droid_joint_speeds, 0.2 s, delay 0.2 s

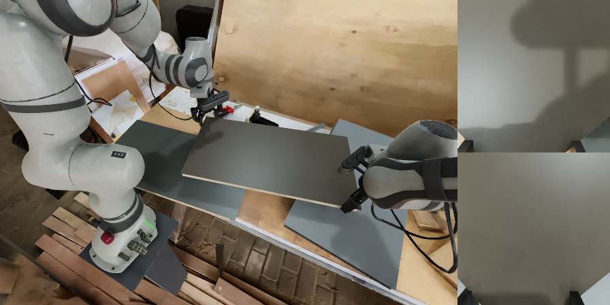R joints 29 -9 1 -159 7 154 -40, 343 -222 112, 4 7 -100, 89 -46 0, 75. L joints 24 8 -26 -137 -2 143 117, 489 389 109, -5 -8 -100, -88 47 1, 76. Camera -123 -5 744, 59 28 -76, 43 -90 0

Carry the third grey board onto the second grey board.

[-0.18, 0.24, -0.32, 0.30, 0.05, -0.15, -0.87, 0.59, -0.17, -0.11, -0.13, -0.16, -0.14, 0.13, -0.51, 0.59]
